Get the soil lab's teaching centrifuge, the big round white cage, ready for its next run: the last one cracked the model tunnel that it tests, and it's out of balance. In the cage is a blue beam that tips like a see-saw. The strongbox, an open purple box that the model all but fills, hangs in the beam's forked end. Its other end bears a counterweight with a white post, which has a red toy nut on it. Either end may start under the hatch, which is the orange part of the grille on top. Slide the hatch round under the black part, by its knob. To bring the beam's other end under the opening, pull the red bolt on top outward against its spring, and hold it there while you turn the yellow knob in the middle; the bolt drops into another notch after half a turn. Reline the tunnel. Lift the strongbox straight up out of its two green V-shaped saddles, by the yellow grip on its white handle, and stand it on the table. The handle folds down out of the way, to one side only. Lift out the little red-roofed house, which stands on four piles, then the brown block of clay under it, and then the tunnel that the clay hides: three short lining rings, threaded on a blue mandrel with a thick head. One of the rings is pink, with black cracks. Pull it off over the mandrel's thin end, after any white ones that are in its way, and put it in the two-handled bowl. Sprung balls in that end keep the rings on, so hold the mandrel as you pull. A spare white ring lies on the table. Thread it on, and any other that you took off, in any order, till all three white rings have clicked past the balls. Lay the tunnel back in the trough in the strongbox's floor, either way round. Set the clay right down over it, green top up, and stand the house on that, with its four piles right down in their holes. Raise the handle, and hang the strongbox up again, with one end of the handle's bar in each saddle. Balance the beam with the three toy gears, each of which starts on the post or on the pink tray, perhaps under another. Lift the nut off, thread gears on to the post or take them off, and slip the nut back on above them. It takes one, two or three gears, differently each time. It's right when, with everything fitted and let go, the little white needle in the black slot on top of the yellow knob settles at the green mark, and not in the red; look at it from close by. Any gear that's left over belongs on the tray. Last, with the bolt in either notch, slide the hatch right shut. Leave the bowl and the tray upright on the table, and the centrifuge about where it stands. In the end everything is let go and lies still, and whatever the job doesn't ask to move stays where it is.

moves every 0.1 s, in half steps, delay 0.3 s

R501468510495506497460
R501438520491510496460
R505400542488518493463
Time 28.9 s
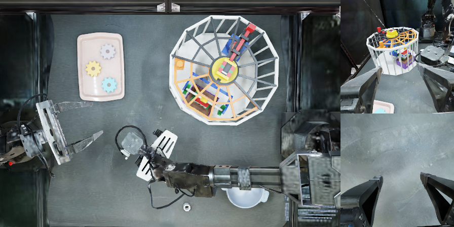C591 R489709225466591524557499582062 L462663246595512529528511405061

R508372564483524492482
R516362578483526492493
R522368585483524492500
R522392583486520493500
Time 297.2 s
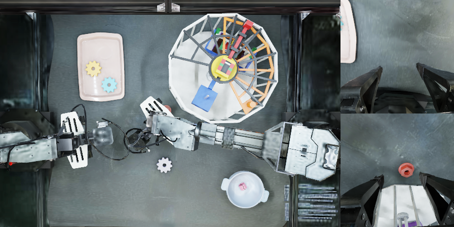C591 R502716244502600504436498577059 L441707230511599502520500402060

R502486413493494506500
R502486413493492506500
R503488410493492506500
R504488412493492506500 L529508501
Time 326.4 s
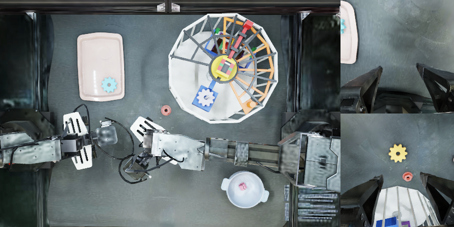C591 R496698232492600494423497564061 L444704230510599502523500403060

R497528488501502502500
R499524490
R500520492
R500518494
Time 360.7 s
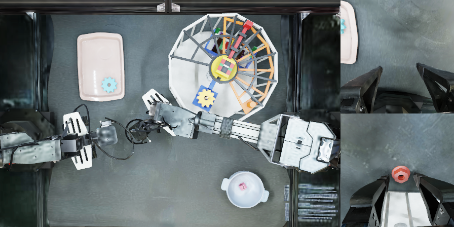C591 R502723250499600500438500579034 L444704230510599502523500403060

R500498500500500500492
R500498500500500500492
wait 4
R501470498501500504490
R503442495502500506490
R521416468502498506490
R540406440503494503490
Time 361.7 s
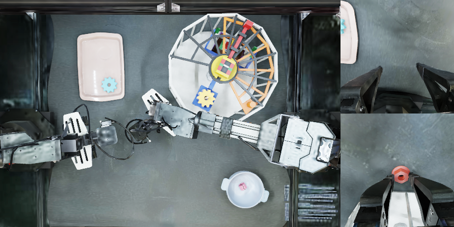C591 R502723250499600500438500579023 L444704230510599502523500403060

R555410417502490499490
R560416404502488499490
R564414411502490499490
R566412421501490498490
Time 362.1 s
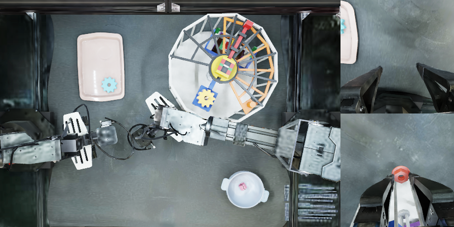C591 R505712248497600500438498579023 L444704230510599502523500403060

R565402450501490498490
R566396477501490498490
R557390514502492499490
R549388539502492499490
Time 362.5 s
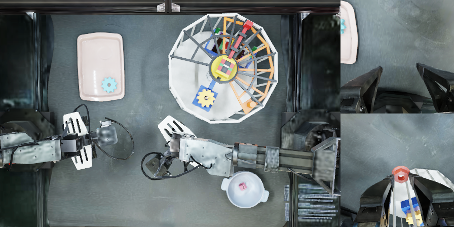C591 R516695231498600501433498574023 L444704230510599502523500403060

R537416563
R528442575
R522460577502498501490
R517480572
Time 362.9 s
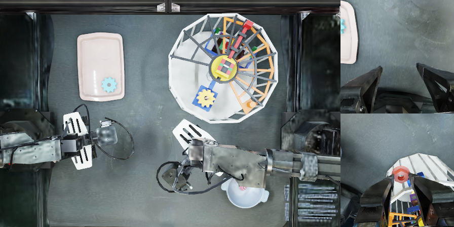C591 R525677234499600501428499570023 L444704230510599502523500403060

R510492563502500499490
R506500554
R503504545499500498490
R501508535
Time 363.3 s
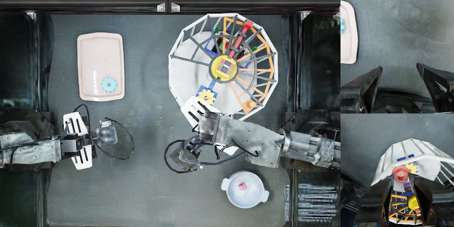C591 R529671247499600502428498569023 L444704230510599502523500403060

R501512529
R500510516
R499514513499500496490
R501516512
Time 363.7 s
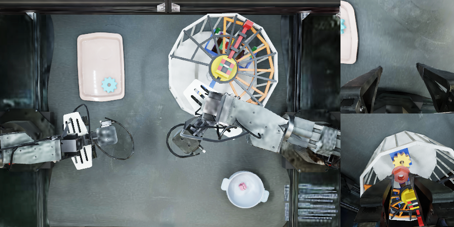C591 R530670255498600502428497569023 L444704230510599502523500403060

R502518514498498494490
R504518515
R504518514
R503514510
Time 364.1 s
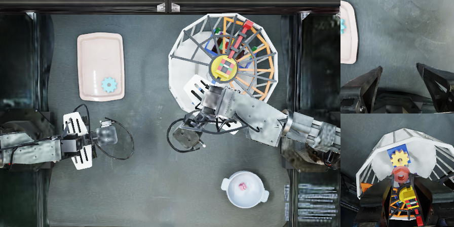C591 R530671257499600502427498569023 L444704230510599502523500403060

R502514506
R501514502
R502514499
R502510499
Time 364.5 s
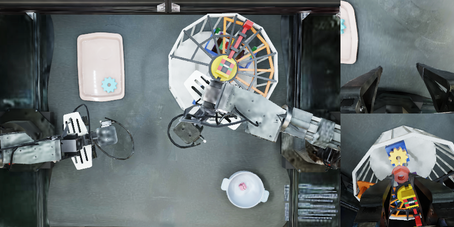C591 R530672259499600502427498568023 L444704230510599502523500403060

R502508499
R502506499
hold
hold
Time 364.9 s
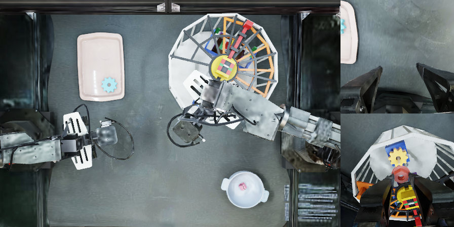C591 R530673259500600501427499568023 L444704230510599502523500403060

hold
R506530500
R509552502498502501490
R507558504
R505540505
R503534503
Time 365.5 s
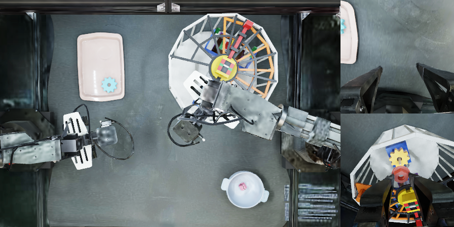C591 R531675259501600501427500568023 L444704230510599502523500403060

R500534500
R500526500
R500522500
R502520499
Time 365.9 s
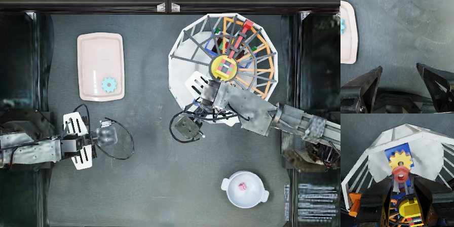C591 R532684260501600501427500569023 L444704230510599502523500403060

R502522501
R504522501
R502520501
R501520504
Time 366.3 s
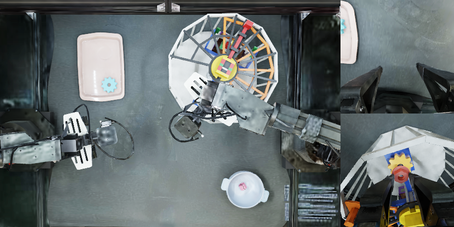C591 R531688259499600500428499569023 L444704230510599502523500403060

R502516506
R502510506
R503504505
R503502505
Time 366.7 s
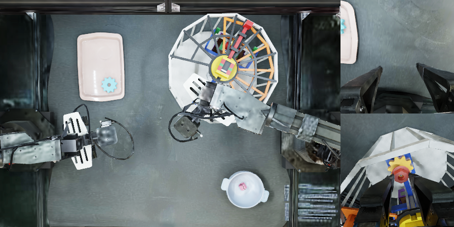C591 R531691259499600500427500569023 L444704230510599502523500403060

R503502503
R503502503
R501502504
R501502504
R501500504
R501500504
R501500504
R501500504501500502514
R503500503501500502514
R501500502501500502509
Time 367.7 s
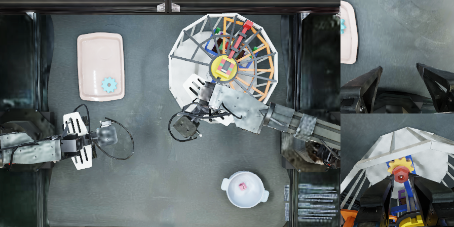C591 R531691259500600500427500569023 L444704230510599502523500403060

R496496493
R496496491
R496496491
R496496493
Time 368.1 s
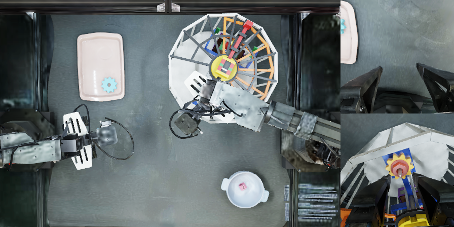C591 R532692261501600501428500569035 L444704230510599502523500403060

R497496495
R493466498502498506500
R489440499502500508500
R492404502502500508500
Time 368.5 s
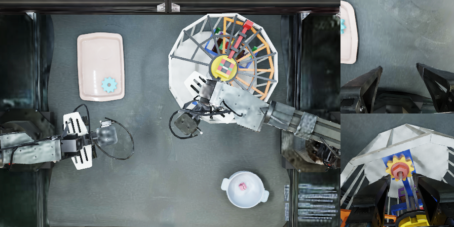C591 R532692261500600500428500570035 L444704230510599502523500403060

R498384501502502506500
R529408501501512502500
R558440499500522500500
R573462502500526500500
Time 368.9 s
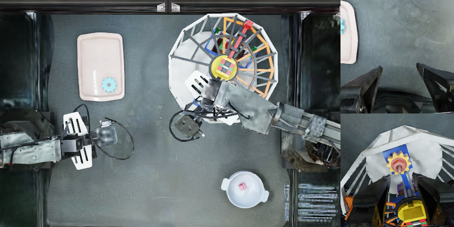C591 R531682260498600501428498569035 L444704230510599502523500403060

R582474504499530498500
R583480503499532498500
R580482504499532498500
R574484506500530500500
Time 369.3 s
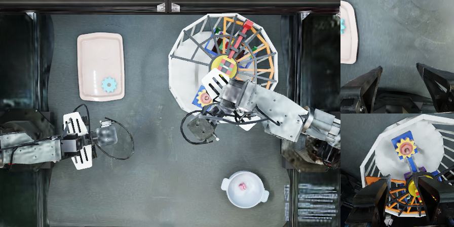C591 R540671259497600501435497576035 L444704230510599502523500403060

R566488506500526500500
R555490504498522499500
R544494503498518499500
R536496503499516498500
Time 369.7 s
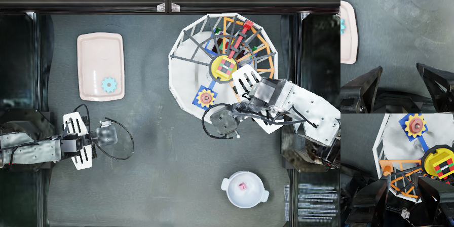C591 R554668259497600502449497586035 L444704230510599502523500403060

R526500504499512498500
R518508504499510496500
R514516505497508497500
R512520505497506497500
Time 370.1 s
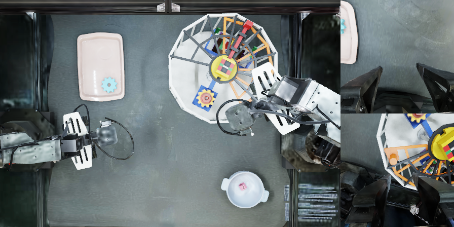C591 R561666259497600502457497590035 L444704230510599502523500403060

R508520506499506496500
R508520506499506496500
R508518506499506496500
R506512507499506498500
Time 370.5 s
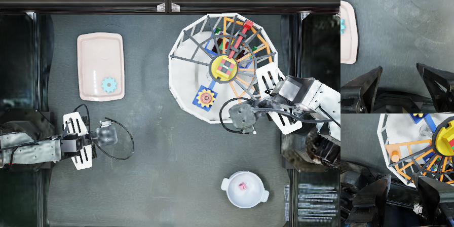C591 R563668259498600501460498592035 L444704230510599502523500403060

R503508505
R502506506
R502506506
R502506506
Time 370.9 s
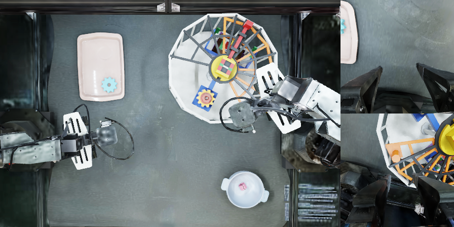C591 R564669259499600501461499592035 L444704230510599502523500403060

R502504506
R502504506
R501504504
R499504502
hold
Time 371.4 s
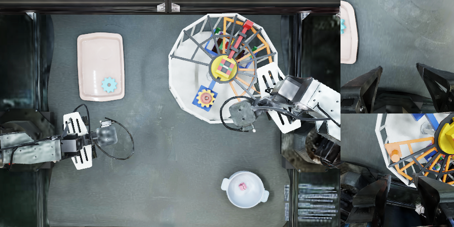C591 R565670259499600501462499593035 L444704230510599502523500403060

hold
hold
hold
hold
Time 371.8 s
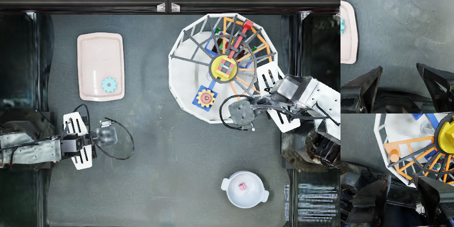C591 R565670260499600501463499593035 L444704230510599502523500403060

R500500500500500500475
R500498500500500500475
R500500500500500500487
hold
hold
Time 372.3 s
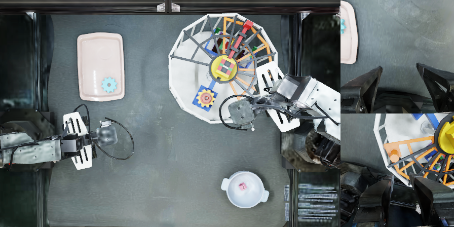C591 R565670260500600501463499593018 L444704230510599502523500403060

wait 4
R501522496498500499500
R500544494495498497500
R497552488497504497500
R492548486498508499500
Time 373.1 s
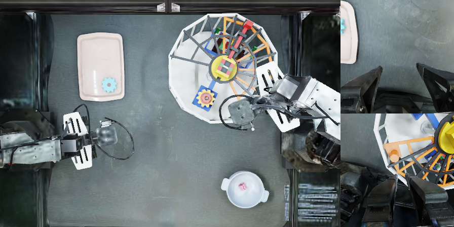C591 R564671260500600501463499593011 L444704230510599502523500403060

R473526476500516500500
R457506468501522502500
R444502461502528501500
R436502461503534503500
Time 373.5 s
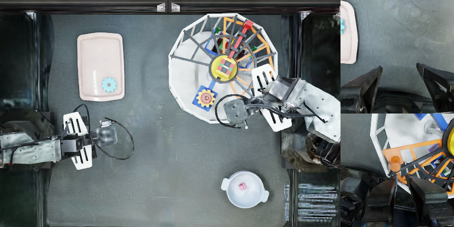C591 R564678259501600499468501595011 L444704230510599502523500403060

R431504464503536503500
R426504470501538504500
R422502477501538502500
R419498484502538501500
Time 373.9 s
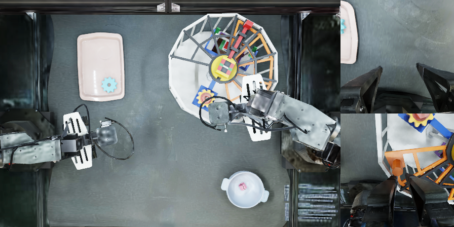C591 R556680252501600500490500599011 L444704230510599502523500403060

R419496492503538503500
R421494498503538503500
R423494508501538504500
R425492513501538504500
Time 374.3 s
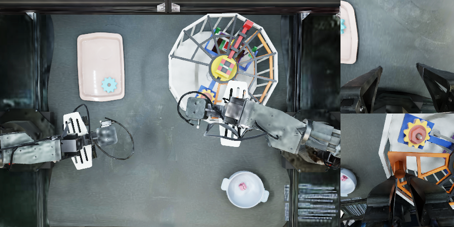C591 R543681249502600500517500599011 L444704230510599502523500403060

R427492521501538504500
R430492524501540504500
R433492530501540504500
R436492533501538502500
